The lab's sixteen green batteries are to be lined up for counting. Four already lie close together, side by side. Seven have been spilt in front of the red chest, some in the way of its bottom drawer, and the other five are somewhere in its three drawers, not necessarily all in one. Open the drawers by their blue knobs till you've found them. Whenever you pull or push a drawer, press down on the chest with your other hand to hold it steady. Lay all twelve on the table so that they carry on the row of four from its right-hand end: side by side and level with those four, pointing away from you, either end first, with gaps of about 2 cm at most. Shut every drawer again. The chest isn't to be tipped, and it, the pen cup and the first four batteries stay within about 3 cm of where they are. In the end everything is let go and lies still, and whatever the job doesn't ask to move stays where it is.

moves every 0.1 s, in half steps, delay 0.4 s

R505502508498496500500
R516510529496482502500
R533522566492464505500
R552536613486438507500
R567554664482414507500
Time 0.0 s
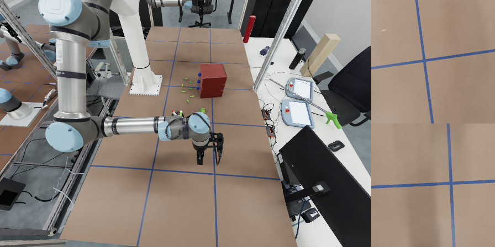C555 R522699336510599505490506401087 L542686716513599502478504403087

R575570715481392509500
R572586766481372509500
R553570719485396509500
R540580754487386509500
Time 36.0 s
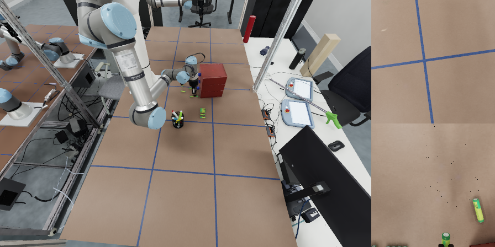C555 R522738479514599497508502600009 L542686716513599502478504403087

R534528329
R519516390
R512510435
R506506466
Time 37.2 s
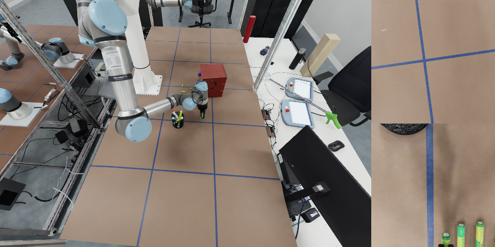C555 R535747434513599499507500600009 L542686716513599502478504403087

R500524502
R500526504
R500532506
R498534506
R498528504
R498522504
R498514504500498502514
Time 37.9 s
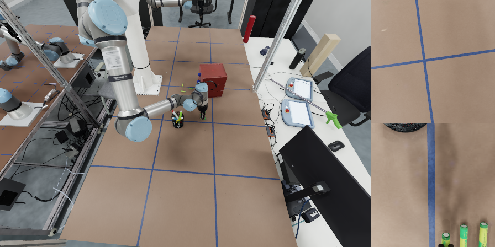C555 R535749433513599499507500600009 L542686716513599502478504403087

R498510504500498502507
R498506504500498500507
R498502504500500500507
R498472504
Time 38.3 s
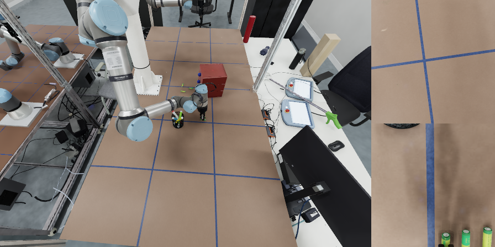C555 R535753434513599499507500600009 L542686716513599502478504403087

R498444504
R486412533500488502500
R476390560498476502500
R462382595498460504500
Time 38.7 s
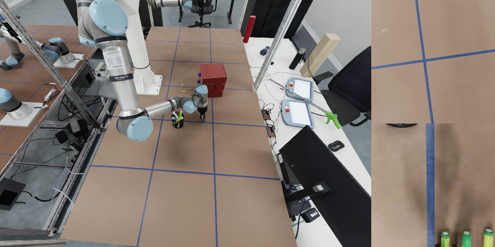C555 R535753434512599499507500600016 L542686716513599502478504403087

R452382620496450504500
R459410601498458502511
R454414611498454504511
R452412618498452504511
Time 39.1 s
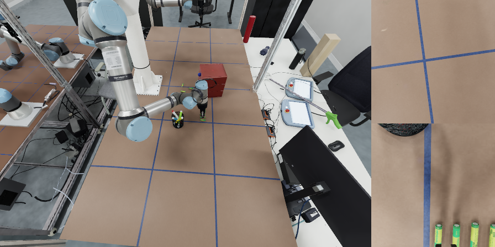C555 R534745437512599499503500600015 L542686716513599502478504403087

R450410624498450504511
R449410626496450504500
R461432597498462502500
R470454566498474502500
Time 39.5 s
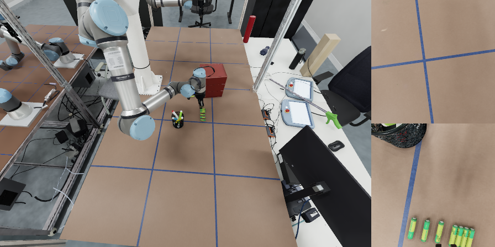C555 R529732450510599500484501599020 L542686716513599502478504403087

R483474537500484500500
R489486521500492500500
R495494510
R496496506
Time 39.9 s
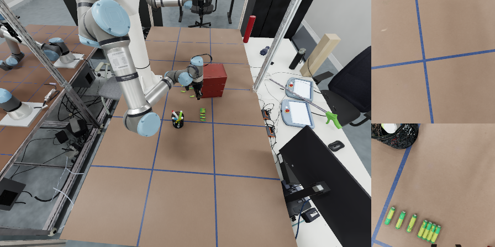C555 R524722463509600501465502594026 L542686716513599502478504403087

R496498506
R496498504
R496498504
R496500504
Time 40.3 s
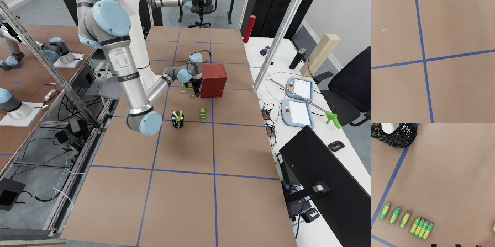C555 R522720466508600501461502592026 L542686716513599502478504403087

R498500504
R498500504
R498500504
R498500504
R498500504
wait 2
R497508516498494500500
R492530557498478502500
R480560618494456504500
R461590687492430507500
R433612751493408509500
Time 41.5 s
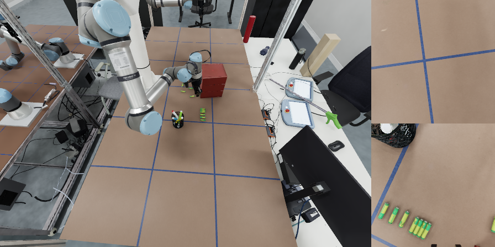C555 R522720467508600502460502592026 L542686716513599502478504403087

R438592711494422506500
R412594743495412508500
R430566677496436506500
R406568707496426506500
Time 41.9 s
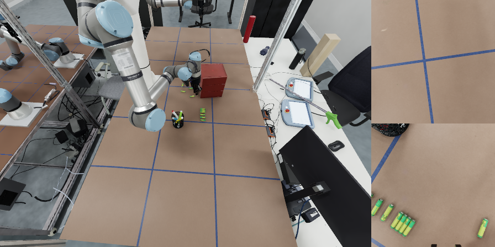C555 R520726480507600501446503584026 L542686716513599502478504403087

R387562722498422506500
R406548679498436504500
R402542673498438504500
R419530634500452504500
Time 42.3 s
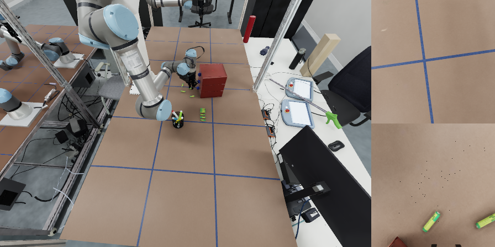C555 R511737507503600500421503561026 L542686716513599502478504403087

R442520594500466504500
R462512559500480502500
R480506531500488502500
R491502515
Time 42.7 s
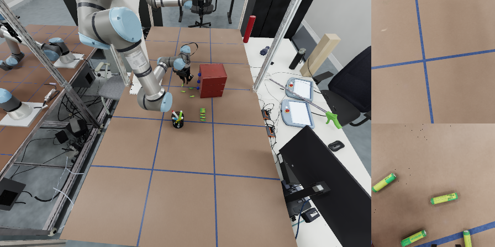C555 R499744530501600500407501536026 L542686716513599502478504403087

R496502506
hold
hold
hold
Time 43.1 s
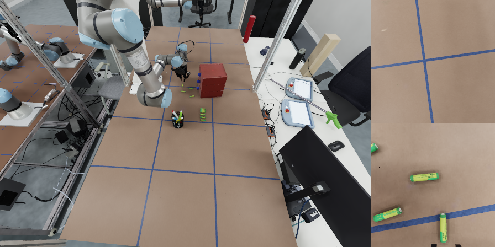C555 R493746539500600500403500525026 L542686716513599502478504403087

hold
R499508492
R499518484
R498526476
R496534468
R496536466
R496530472
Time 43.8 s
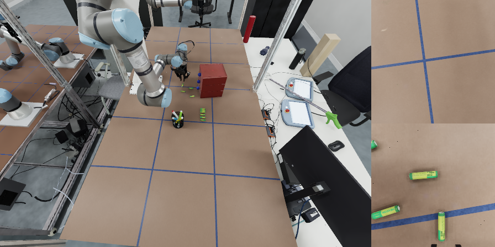C555 R493746539500600500403500524026 L542686716513599502478504403087

R496532478
R499536486
R499530492
R500524494
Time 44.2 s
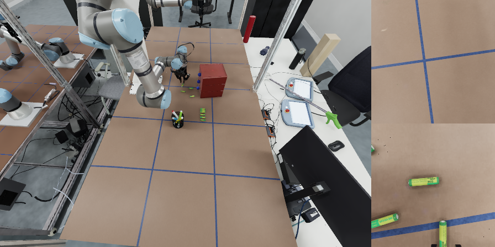C555 R493749536500600500403500524026 L542686716513599502478504403087

R500516496
R500510496
R500506496
R500504496
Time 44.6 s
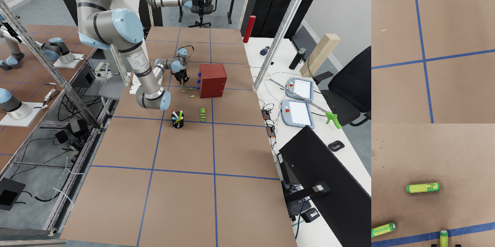C555 R492753535500600500403500524026 L542686716513599502478504403087

R502502498500502498474
R502500498500502498474
R502500500500502500474
hold
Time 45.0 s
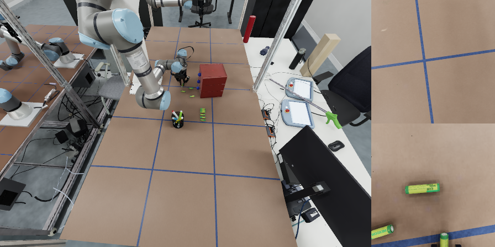C555 R492754535500600500403500524026 L542686716513599502478504403087

R500478502500500500488
R500456500500500500491
R509432481500508500491
R517412461500516500491
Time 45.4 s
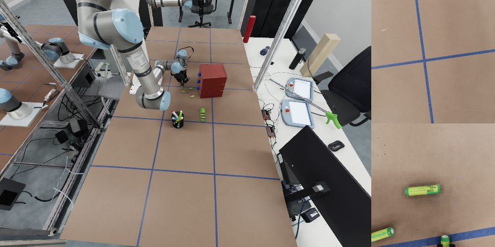C555 R492755534500600500403500525011 L542686716513599502478504403087

R529406432500528500491
R538404409500538500491
R539412403500540500491
R539420403500542500491
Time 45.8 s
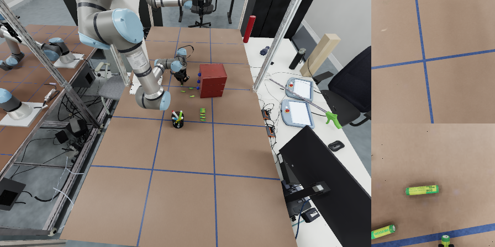C555 R492751534500600500403500526009 L542686716513599502478504403087

R529440428500530500491
R521460452500520500491
R512476473500512500491
R507486487500506500491
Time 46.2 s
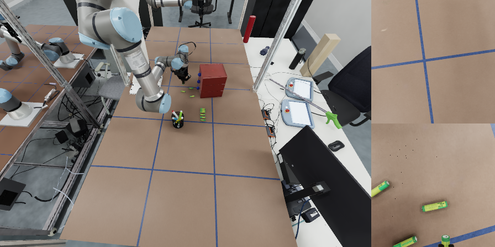C555 R496740524500600500408500538009 L542686716513599502478504403087

R504492494
R504494498
R504494498
R504496498
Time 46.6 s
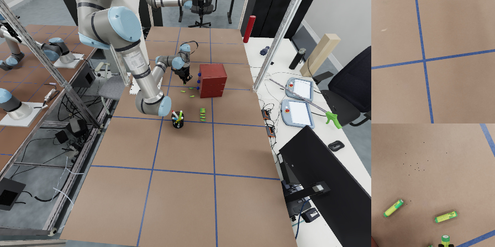C555 R499735517500600500412500548009 L542686716513599502478504403087

R502496500
R502496500
R502496500
R502496500
R502496500
R502496500
R502496500
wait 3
R509504489500504500491
R533518456500518500491
R566534403498540500491
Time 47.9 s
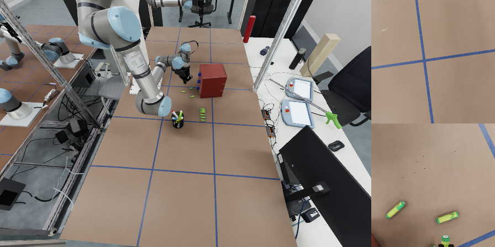C555 R499734517500600499413500549009 L542686716513599502478504403087

R601554339498564500491
R629566275498586498491
R607554308498574498491
R614554268498586498491
R614550232498596500491
R589538279500578500491
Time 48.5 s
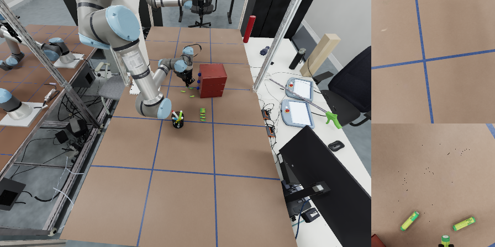C555 R506737507500600499420500561009 L542686716513599502478504403087

R585534248500588500491
R574528234502590500491
R554520288502572500491
R545516282502572500491
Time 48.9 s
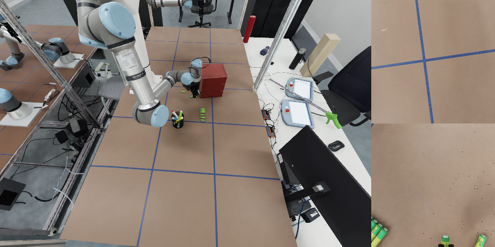C555 R520743480500600499447501585009 L542686716513599502478504403087

R533510303502566500491
R523508336502554500491
R514506383500538500491
R507504427500524500491
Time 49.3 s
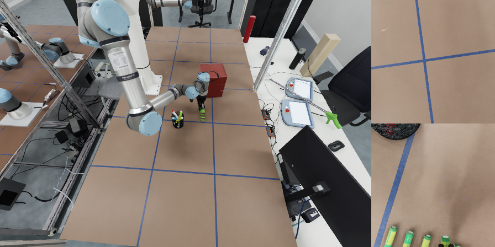C555 R530747451500600499480501598009 L542686716513599502478504403087

R501504460500512500491
R501504480500506500491
R499504488
R500502494
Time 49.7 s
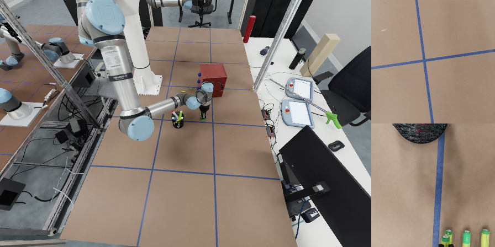C555 R533747431500600500502500600009 L542686716513599502478504403087

R498502494
R498502496
R498502496
hold
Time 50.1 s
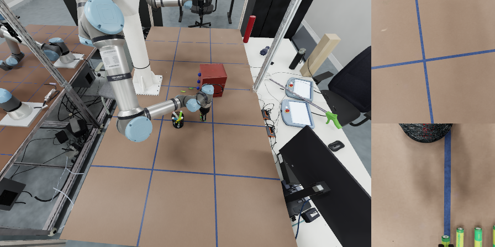C555 R534747428500600500506500600009 L542686716513599502478504403087

hold
R500514500
R500526502
R500530502
R500536504
R498538504
R498530504
R498524504
